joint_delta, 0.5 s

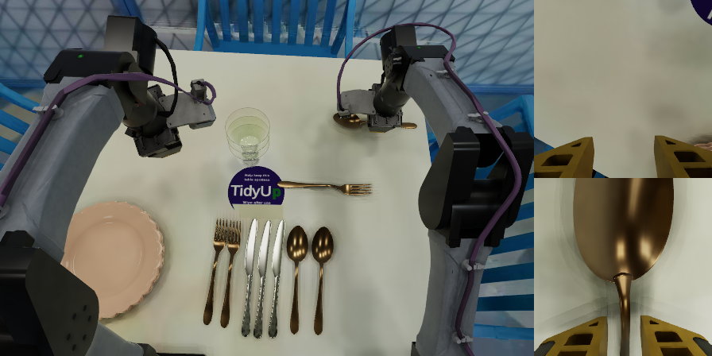R joints 2 144 123 -59 1 -86, 523 -216 22, 17 -1 -99, 98 -3 17, 16. L joints -2 105 91 -62 0 67, 399 213 160, 26 -2 -97, -90 -36 -23, 34. Camera 93 25 698, 38 1 -92, 2 -100 0

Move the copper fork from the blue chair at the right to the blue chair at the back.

R500455562384462505520 L500500500500500500501
